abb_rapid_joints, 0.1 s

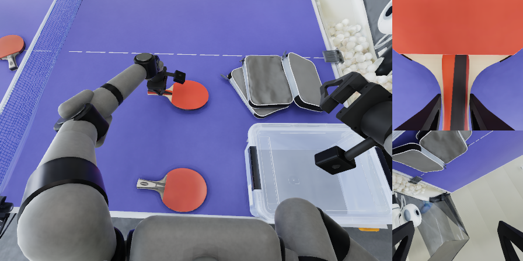R joints 43 69 127 -142 30 -39 -89, 273 -251 452, 79 0 -62, 31 87 40, 89. L joints -50 22 -51 -60 -26 22 -73, 564 188 58, 0 0 -100, -100 1 0, 30. Camera 49 12 775, 42 2 -91, 4 -100 0
T_ROB_R: MoveAbsJ [42.9,69.1,126.6,-141.6,29.6,-39.0,-89.4], vmax, fine, tool0;
T_ROB_R: g_MoveTo 89.4;
T_ROB_L: MoveAbsJ [-50.3,21.5,-50.6,-59.6,-25.9,21.7,-73.2], vmax, fine, tool0;
T_ROB_L: g_MoveTo 29.9;

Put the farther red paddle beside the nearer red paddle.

T_ROB_R: g_MoveTo 89.2;
T_ROB_L: MoveAbsJ [-53.7,24.8,-52.2,-64.5,-23.1,24.6,-75.5], vmax, fine, tool0;
T_ROB_L: g_MoveTo 0.0;
